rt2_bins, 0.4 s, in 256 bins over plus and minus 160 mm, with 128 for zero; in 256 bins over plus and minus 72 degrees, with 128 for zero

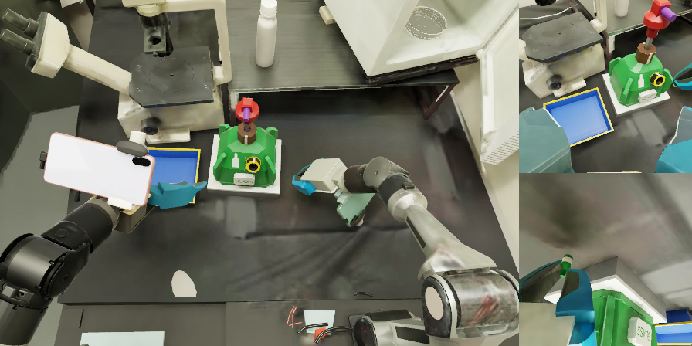R 372 -180 50, 38 34 -86, -72 69 -4, 8. L 322 119 260, 73 -37 -57, -46 -89 -2, 25. Camera -2 10 846, 45 -10 -89, -12 -99 5

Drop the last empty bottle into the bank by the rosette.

0 92 142 179 116 99 143 252 128 128 128 128 128 128 207
